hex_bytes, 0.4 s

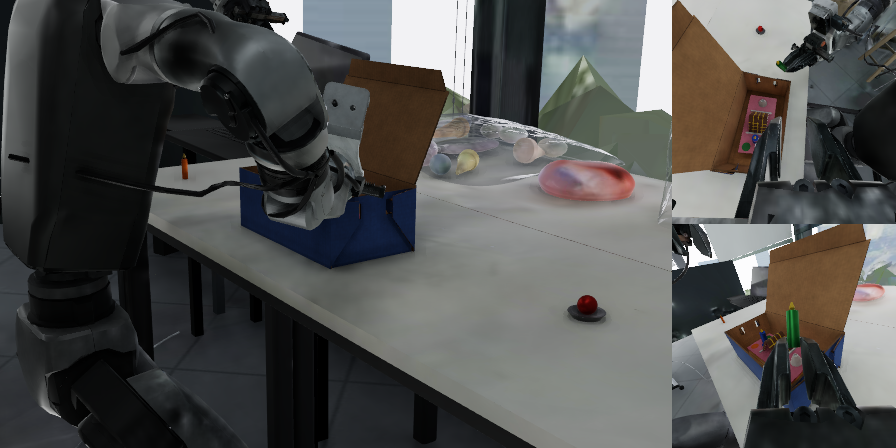R 9 196 968, 14 4 99, 97 18 -15, 11. L -81 101 1091, 43 64 -64, -75 -14 -64, 23. Camera 326, 0 27 96, 100 0 0

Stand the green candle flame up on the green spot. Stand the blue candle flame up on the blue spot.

88265497C9AB960768FF9800800800800800800BE3
